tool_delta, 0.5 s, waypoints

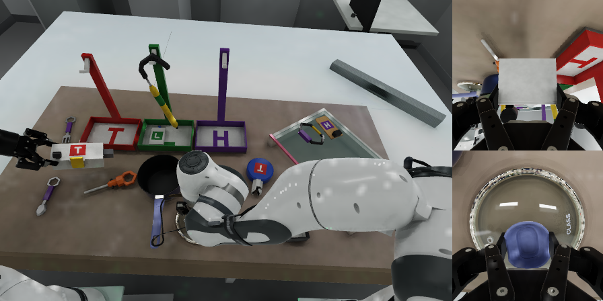R -48 801 282, 0 100 0, 100 0 5, 54. L -545 707 453, 68 71 19, -27 0 96, 73. Camera 851, 4 82 57, 100 -5 0

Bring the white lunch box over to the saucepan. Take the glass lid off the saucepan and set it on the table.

R500500499500500500533 L500500500500500500459
